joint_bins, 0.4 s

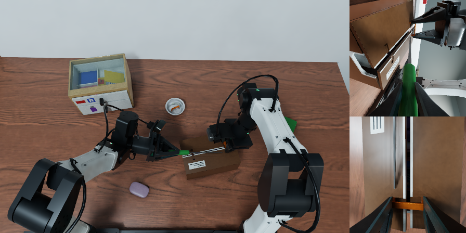R joints 1 106 83 -78 -16 -101, 297 -202 122, -19 27 -94, 97 20 -14, 37. L joints -23 98 43 16 70 -57, 263 -26 147, -10 -97 -24, 5 -24 97, 15. Camera 18 -35 879, 46 1 -89, 2 -100 -1

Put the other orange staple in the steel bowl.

129 129 128 128 129 129 0 128 128 128 131 129 127 0
